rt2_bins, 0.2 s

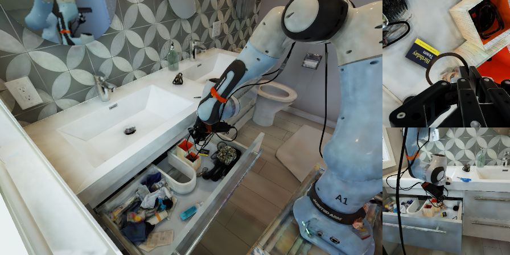R 562 26 -148, 12 18 -98, 37 90 21, 6. Camera 55 500 520, 58 -50 -64, -65 -76 0

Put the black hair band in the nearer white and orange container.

0 119 160 127 130 123 148 255
